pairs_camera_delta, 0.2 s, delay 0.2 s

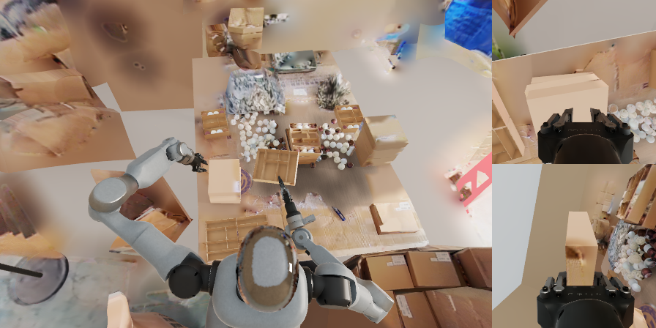R 167 75 1293, -28 -88 38, 25 32 92, 45. L -207 19 1387, 34 26 90, 0 -96 28, 33. Camera 1422, 0 -51 -86

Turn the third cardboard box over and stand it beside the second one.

R: position x=+3 y=+0 z=-1 rotation rx=-0.1 ry=+0.2 rz=+0.4 grip=-45 | L: position x=+4 y=-2 z=-1 rotation rx=+0.0 ry=+0.4 rz=-0.2 grip=+1
